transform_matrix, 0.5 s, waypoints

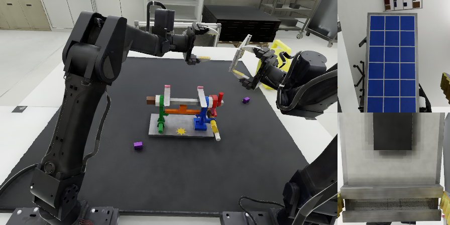R 408 -195 274, 69 72 10, 9 6 -99, 78. L 490 -109 287, 11 -99 -9, -8 -10 99, 87. Camera -155 38 522, 76 -1 -65, 2 -100 4
right matrix: 0.723 0.086 0.686 0.408 -0.691 0.060 0.721 -0.195 0.021 -0.995 0.102 0.274; gripper: 0.078
left matrix: 0.991 -0.078 0.113 0.490 0.106 -0.096 -0.990 -0.109 0.088 0.992 -0.086 0.287; gripper: 0.087

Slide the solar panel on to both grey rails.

right matrix: 0.762 0.067 0.644 0.426 -0.647 0.084 0.758 -0.152 -0.004 -0.994 0.108 0.270; gripper: 0.038
left matrix: 0.994 -0.063 0.086 0.493 0.080 -0.093 -0.992 -0.110 0.070 0.994 -0.088 0.279; gripper: 0.088
